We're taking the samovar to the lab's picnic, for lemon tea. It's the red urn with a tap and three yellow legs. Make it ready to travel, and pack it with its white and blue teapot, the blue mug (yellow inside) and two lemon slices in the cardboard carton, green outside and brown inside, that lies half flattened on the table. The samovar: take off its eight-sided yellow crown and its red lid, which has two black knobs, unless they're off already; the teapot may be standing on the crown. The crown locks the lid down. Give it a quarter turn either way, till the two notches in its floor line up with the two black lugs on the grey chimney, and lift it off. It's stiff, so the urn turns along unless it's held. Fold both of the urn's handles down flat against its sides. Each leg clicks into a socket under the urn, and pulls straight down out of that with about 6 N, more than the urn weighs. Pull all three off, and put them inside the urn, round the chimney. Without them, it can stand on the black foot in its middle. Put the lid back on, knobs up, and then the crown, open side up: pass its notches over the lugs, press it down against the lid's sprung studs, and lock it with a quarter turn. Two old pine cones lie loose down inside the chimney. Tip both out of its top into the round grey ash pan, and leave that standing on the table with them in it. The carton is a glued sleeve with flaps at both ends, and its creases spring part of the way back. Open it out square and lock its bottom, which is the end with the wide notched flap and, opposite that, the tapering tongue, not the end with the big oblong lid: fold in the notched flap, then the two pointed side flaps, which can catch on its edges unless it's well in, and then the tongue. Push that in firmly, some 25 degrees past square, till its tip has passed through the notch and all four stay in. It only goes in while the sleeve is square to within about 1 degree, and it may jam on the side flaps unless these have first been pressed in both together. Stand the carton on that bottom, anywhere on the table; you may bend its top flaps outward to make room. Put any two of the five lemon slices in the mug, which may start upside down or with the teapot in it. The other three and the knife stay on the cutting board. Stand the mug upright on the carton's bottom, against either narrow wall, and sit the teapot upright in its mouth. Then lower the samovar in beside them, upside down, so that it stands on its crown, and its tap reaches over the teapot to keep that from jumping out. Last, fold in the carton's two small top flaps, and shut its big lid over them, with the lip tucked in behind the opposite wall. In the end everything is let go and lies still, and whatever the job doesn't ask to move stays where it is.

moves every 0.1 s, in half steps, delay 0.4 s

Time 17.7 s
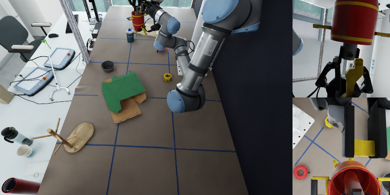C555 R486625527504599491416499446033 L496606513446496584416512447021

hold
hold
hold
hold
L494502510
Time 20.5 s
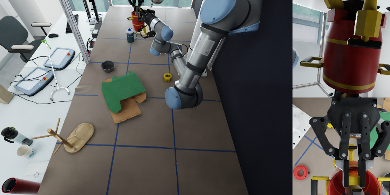C555 R486625527504599491416499446033 L491623522446496584416511447021

L500494500
L500496500
hold
hold
hold
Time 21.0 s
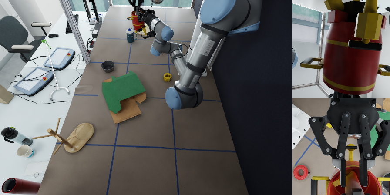C555 R486625527504599491416499446033 L491624522445497584416511446028

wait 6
L509502486
L519504471
L534504449
L547502430
R500502500500516498490 L554502414490500500472
R500502500500530496490 L558502406482500499472
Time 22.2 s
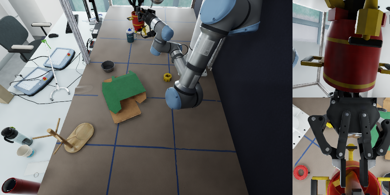C555 R486625527504599491416499446033 L491623522446496584416511446028

R498502502502556492490 L551502416470500497472
R498502504502578490490 L539502430458502496490
R496504506503596486490 L528502449460502496484
R496504508503606486490 L517500463466502495500
R496504508503612484490 L511500476476502497500
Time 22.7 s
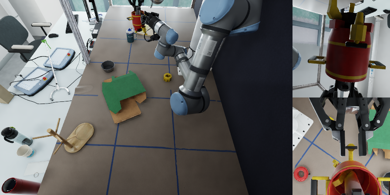C555 R486625527504599491413499450033 L497624511445499584416509446022

R496504508503614484490 L505498486486500499500
R496504508503616484490 L504498492492500498500
R496502508505616484490 L502498496
R496502508505616482490
R496502508505614482490
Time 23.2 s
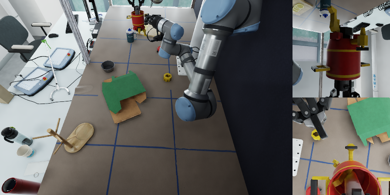C555 R486625528506599489400506496033 L501624504446515583416501446000

R496504508505606484490
R496504508505596484490
R496504506504578488490
R498502506504560490490
R498502504502540492490
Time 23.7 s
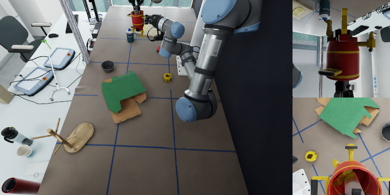C555 R485625529508599487416513553033 L502624503446518582416500446000

R498502504502524496490
R500502504502514498490
R500504504502508498490
R500504504
R500504502
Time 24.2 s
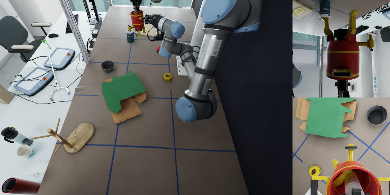C555 R485626529509599486443516580033 L502624503446518583416500446000

hold
hold
hold
hold
hold
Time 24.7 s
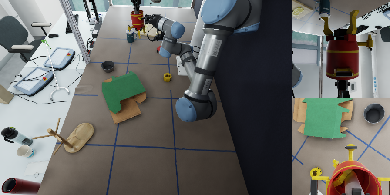C555 R485626529509599486447516583033 L502624503446518583416500446000

hold
L485506525
L468512549
L453528570500502500500
L443542584
L455558568
L468566547
L481564529
L489560516
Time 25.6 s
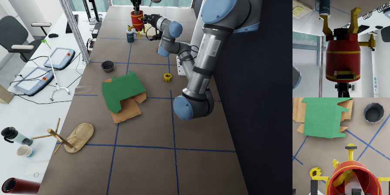C555 R485626530509599487447516583033 L499626508447518583416500446000

L493554512
L492548510
L494536506
L496522504
L498514502
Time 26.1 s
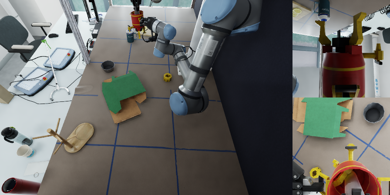C555 R485626530509599487447516583033 L494635515447518583416500446000

L498508502
L500506500
L500504500
hold
hold
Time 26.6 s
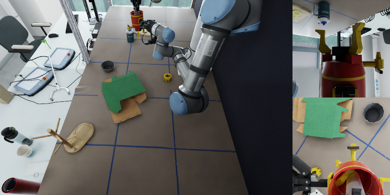C555 R485626530509599487447516583034 L493639516447518583416500446000

L511498482
L524494461
L543492432509496486540
L558486410521494469540
R500496500 L555496416543486434540
R500494502 L547506430562480403540
R500494502 L534514449577474379528
R500494502 L524522463586470364512
R498496502 L519526473592470356500
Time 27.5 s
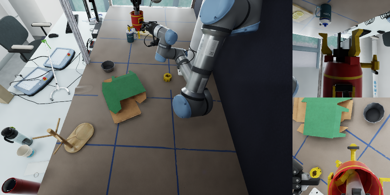C555 R485626530509599487447516583034 L497639509447518583417506445006

L517530479596468354500
L517534485598468352500
L518542491598468350500
L520552503600468348500
L523560513602470348500
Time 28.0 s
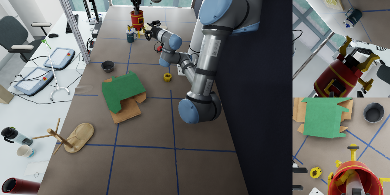C555 R485626530509599486447516583034 L502642502447518583448570451040

L527570525604470348500
L529578535606470346500
L532582545606472346500
L534586549606472346500
L532582547598476360500
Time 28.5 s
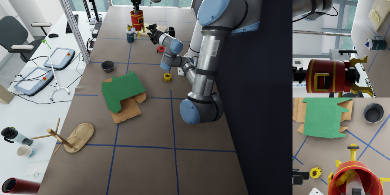C555 R485625530509599486447516583034 L505648501447517583520598493040

L530574543589478372500
L523560535570484399500
L517544525553488424500
L511528518534492453500
L506516510521496471500
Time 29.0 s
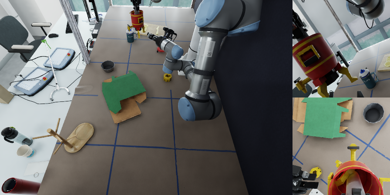C555 R485625530509599486447516583034 L510660507447514583578547542040

L504508504511498486500
L502504502506500494500
hold
hold
hold
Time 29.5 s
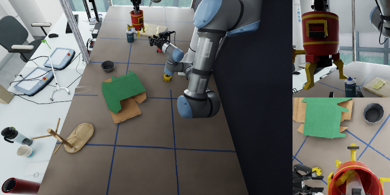C555 R485625530509599486447516583034 L512666511446512583584503554040

hold
hold
hold
L489502514
L479504531502500502500
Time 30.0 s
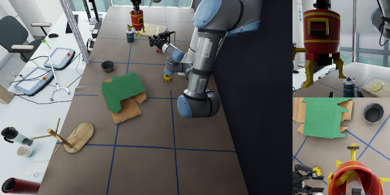C555 R485625530509599486447516583034 L512667511446511584584500554040

L459510562506500502500
L442514586508500504500
L434516599510500504500
L430516605508500504500
L440512593506500504500
L449508578
L459504562
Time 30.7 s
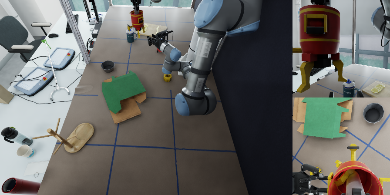C555 R485625530509599486447516583034 L508668517447509584584500554040

L466502551
L475502535
L483500523
L491500512
L494500506
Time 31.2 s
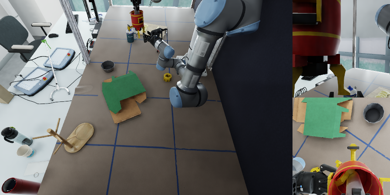C555 R485626530509599486447516583034 L500670530447506584585500553040

L496500502500500500460
L496500500500500500460
L498500500500500500460
hold
L500498500500500500472
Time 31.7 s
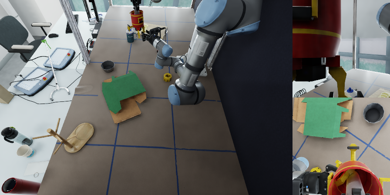C555 R485626530509599486447516583034 L498670534447506584585500553040

L500498500500500500479
L500498500500500500479
L500500500500500500479
hold
hold
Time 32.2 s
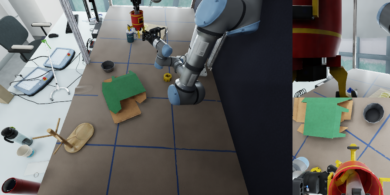C555 R485626530509599486447516583034 L497670534447506584585500553021

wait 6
L502510498
L502522498
L504536496
L504550494
L528540457496500498490
L551518418494498496490
L569494379496498488490
L584470354497498482490
L566438357524494447490
L547408366551490416490
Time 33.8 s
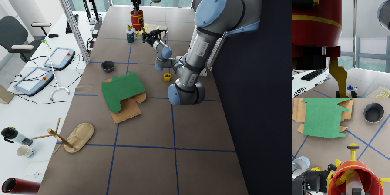C555 R485626530509599487447516583034 L498674532447506584585500553021

L523384383575488385490
L506370398591484366490
R500498498502512500490 L494362408600484356490
R502498496504526498490 L489360416604486350490
R504498494508554496490 L485354433610486345490
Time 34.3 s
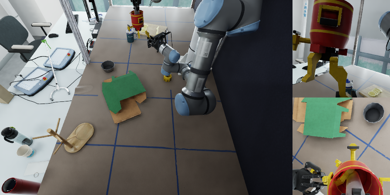C555 R485626530509599487447516583034 L508669513446510584581480554021

R506498490510578494490 L484348447614488341490
R507500488512596494490 L481342469617490335490
R509500488512606494490 L480334489623492331490
R509502488512612494490 L478328507627494325490
R509500488512614494490 L477320519631496318490
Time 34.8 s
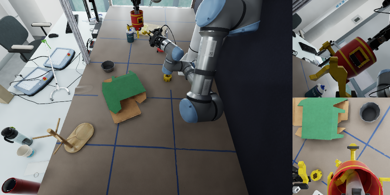C555 R485625530508599487456515588034 L508650500446507584540415533021

R509500488510616494490 L473314531634498314490
R509500488510616496490 L470310539638500308490
R509500488508618496490 L460334554629504325490
R509500488508618496490 L451358566622506341490
R509500488506608498490 L447390568603506370490
